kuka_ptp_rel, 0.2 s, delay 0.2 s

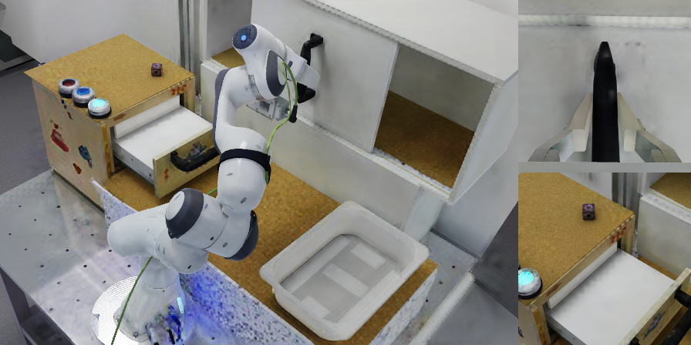R joints 71 -59 -43 -122 -67 115 83, 536 -42 401, 76 -2 -65, 1 100 -2, 28. Camera -639 -867 1262, 59 48 -65, 67 -74 6

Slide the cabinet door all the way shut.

PTP_REL {A1 1.64, A2 2.63, A3 0.72, A4 0.48, A5 0.29, A6 0.01, A7 2.88}
GRIP(19.5)
